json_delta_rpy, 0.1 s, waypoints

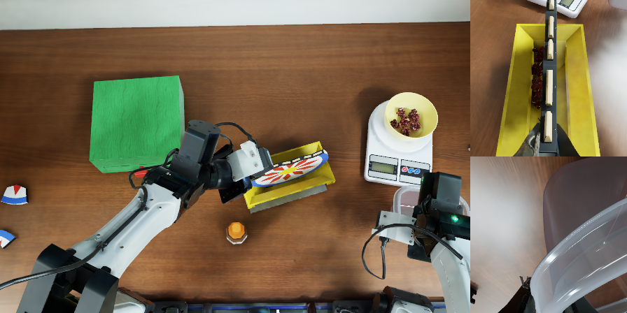R 154 -352 76, 8 -38 -92, 95 -24 18, 13. L 285 1 129, 23 -75 -62, -96 -28 -1, 9. Camera 28 40 906, 35 1 -94, -1 -100 -1

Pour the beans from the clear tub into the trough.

{"right": {"position": {"x": -5.6, "y": 1.0, "z": -9.2}, "rotation": {"roll": 1.0, "pitch": 2.8, "yaw": 0.8}, "grip": 0.00}, "left": {"position": {"x": 0.4, "y": 0.2, "z": 0.1}, "rotation": {"roll": 0.1, "pitch": -0.2, "yaw": 0.0}, "grip": 0.00}}
